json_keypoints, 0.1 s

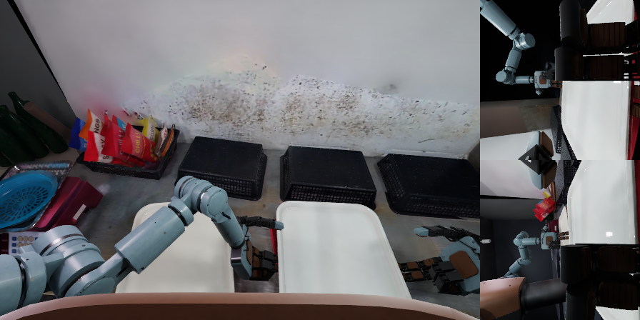R 325 -464 204, 24 95 20, 45 -29 84, 126, tips -77 -52 121, -119 -194 101, -95 -208 96, -14 -82 62, 5 -92 53. L 349 -112 193, 7 -97 21, -42 -22 -88, 125, tips -79 57 118, -111 198 98, -86 211 94, -12 82 60, 8 91 51. Base. Camera 59 -1 806, 71 0 -70, 0 -100 0
{"right": {"points": [297.0, -578.5, 180.6, 292.3, -443.4, 142.8, 358.5, -485.3, 265.6], "thumb": [-77.0, -52.1, 120.9], "index": [-118.6, -193.7, 101.2], "middle": [-94.6, -207.8, 95.6], "ring": [-14.1, -81.5, 61.7], "little": [5.5, -91.9, 52.8]}, "left": {"points": [340.7, 4.5, 167.7, 318.3, -128.5, 129.4, 379.3, -96.4, 257.1], "thumb": [-78.5, 57.0, 117.6], "index": [-111.0, 198.0, 98.0], "middle": [-86.0, 210.5, 93.7], "ring": [-12.0, 81.9, 60.2], "little": [8.3, 91.1, 51.0]}, "base": [0.0, 0.0, 0.000]}

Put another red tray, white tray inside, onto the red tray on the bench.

{"right": {"points": [298.2, -586.5, 156.3, 295.2, -451.8, 119.4, 359.0, -493.0, 240.4], "thumb": [-77.1, -52.3, 120.8], "index": [-118.6, -193.8, 101.1], "middle": [-95.0, -208.6, 95.0]}, "left": {"points": [340.3, -3.2, 142.9, 318.0, -136.1, 105.9, 378.0, -104.1, 232.0], "thumb": [-78.3, 57.3, 117.5], "index": [-111.1, 198.1, 97.9], "middle": [-86.4, 211.3, 93.1]}}
